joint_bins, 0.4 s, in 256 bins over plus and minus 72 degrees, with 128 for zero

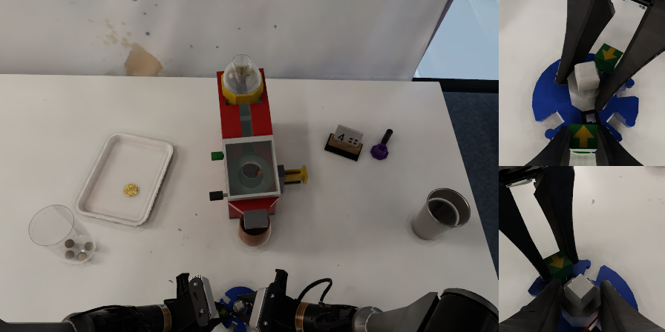R joints 48 96 -12 -26 -48 5, 134 -10 54, 22 81 -55, 96 -27 0, 26. L joints -58 85 -14 28 -24 -16, 122 35 46, 22 -67 -71, -95 -31 0, 19. Camera -5 -18 854, 50 0 -86, 2 -100 1

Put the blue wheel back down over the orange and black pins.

128 128 128 128 128 128 40 127 128 128 127 129 128 80
